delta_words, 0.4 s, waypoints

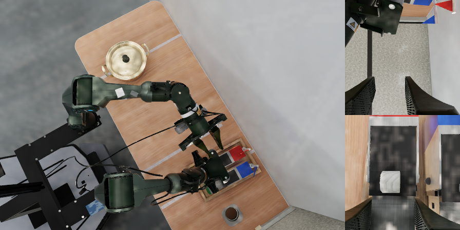R 150 1059 7, 41 89 21, 46 0 -89, 43. L 130 824 60, 54 41 -73, 81 -2 59, 35. Camera 1102, 0 98 20, 100 0 0

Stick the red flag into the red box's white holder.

R left 4 down 4 tipleft 1 open 11 L open 1
